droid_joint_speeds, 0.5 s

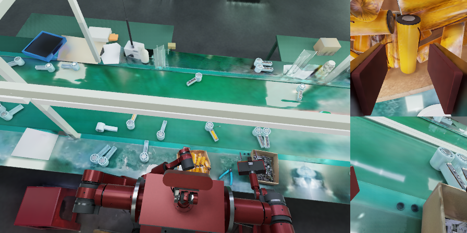R joints 71 -67 -82 -118 15 31 -10, 388 -435 105, 93 -2 -36, 11 -94 33, 92. L joints -93 -122 161 -100 7 128 29, 267 -13 90, 0 -6 -100, -99 14 -1, 34. Camera -80 43 1406, 47 3 -88, 10 -99 2

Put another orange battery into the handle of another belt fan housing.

[0.00, 0.00, 0.00, 0.00, 0.00, 0.00, 0.00, 0.00, 0.12, 0.02, -0.07, 0.08, 0.16, -0.16, 0.15, 0.69]
